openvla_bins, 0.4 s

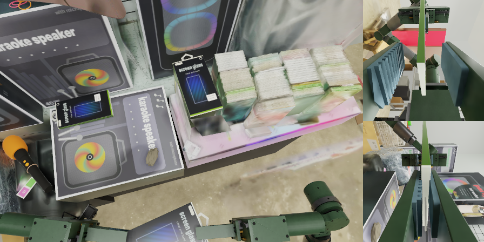R 43 232 517, -100 7 -3, 0 -35 -94, 6. L -122 239 513, 99 10 -3, 1 -35 -94, 36. Base. Camera 713, 0 -35 -94

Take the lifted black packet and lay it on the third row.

128 128 128 128 128 128 0 120 127 128 128 128 128 108 128 128 128
